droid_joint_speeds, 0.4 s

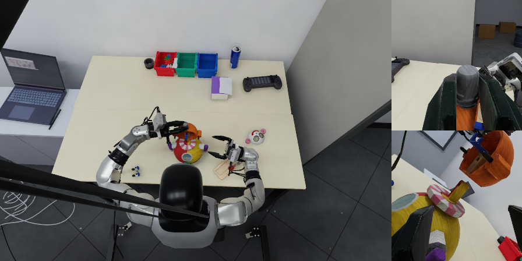R joints -30 -38 18 31 44 -56 73, 286 -92 178, 18 96 20, 73 -26 63, 64. L joints -62 64 -36 -5 -80 16 -39, 312 19 295, 20 -98 1, -98 -20 -1, 18. Camera -110 -47 1058, 47 3 -88, 2 -100 -2

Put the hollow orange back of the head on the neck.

[0.00, 0.00, 0.00, 0.00, 0.00, 0.00, 0.00, 0.24, -0.01, -0.01, -0.02, 0.02, 0.04, 0.01, -0.04, 1.00]
